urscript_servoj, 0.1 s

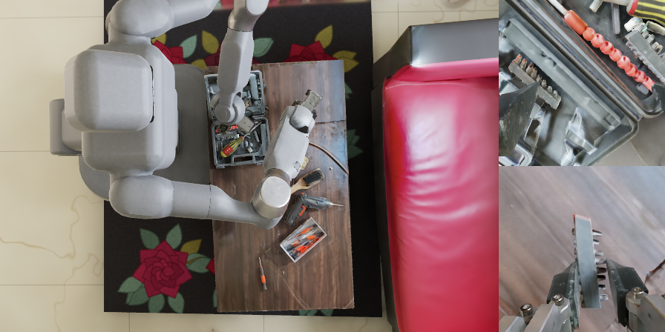R joints 13 82 -97 68 100 -28 11, 482 68 66, 17 25 -95, 83 -56 0, 25. L joints -1 -69 90 -105 -122 25 -60, 221 25 78, 1 -1 -100, -63 -78 0, 88. Camera 327 -140 1992, -3 0 -100, 100 -1 -3
servoj([0.2273, 1.4232, -1.6934, 1.1941, 1.7418, -0.4902, 0.1842]) # right
rq_move(182) # right
servoj([-0.0184, -1.2035, 1.5699, -1.8390, -2.1244, 0.4365, -1.0445]) # left
rq_move(1) # left

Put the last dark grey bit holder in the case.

rq_move(255) # right
servoj([-0.0640, -1.1705, 1.6317, -1.8712, -1.9783, 0.5244, -0.9280]) # left
rq_move(0) # left
